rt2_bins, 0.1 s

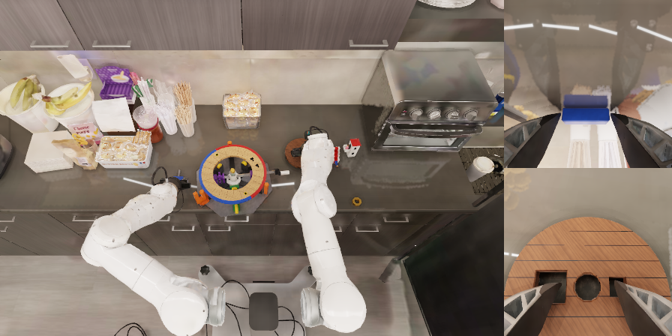R 700 -201 29, 50 8 -87, 15 -99 0, 55. L 566 369 10, 72 0 -70, -1 100 0, 55. Camera -111 26 1234, 51 1 -86, 1 -100 -1

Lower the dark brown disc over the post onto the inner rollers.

0 128 128 128 128 128 128 85 128 128 128 128 128 128 75
